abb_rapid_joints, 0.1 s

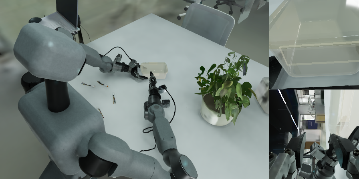R joints -16 57 -44 91 145 8 -9, 605 119 111, 64 76 -1, -1 0 -100, 41. L joints 153 43 -72 -70 -100 -28 22, 686 218 12, 70 -62 -35, -66 -75 0, 96. Camera -144 -518 999, 48 50 -72, 72 -69 0
T_ROB_R: MoveAbsJ [-16.0,56.8,-43.6,91.4,144.8,8.0,-9.2], vmax, fine, tool0;
T_ROB_R: g_MoveTo 41.1;
T_ROB_L: MoveAbsJ [152.5,42.8,-72.4,-70.5,-100.2,-28.5,21.6], vmax, fine, tool0;
T_ROB_L: g_MoveTo 96.0;

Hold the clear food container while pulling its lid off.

T_ROB_R: MoveAbsJ [-10.4,57.3,-49.9,88.7,149.5,9.4,-8.1], vmax, fine, tool0;
T_ROB_R: g_MoveTo 39.9;
T_ROB_L: MoveAbsJ [152.6,42.8,-72.4,-70.4,-100.2,-28.5,21.7], vmax, fine, tool0;
T_ROB_L: g_MoveTo 55.3;
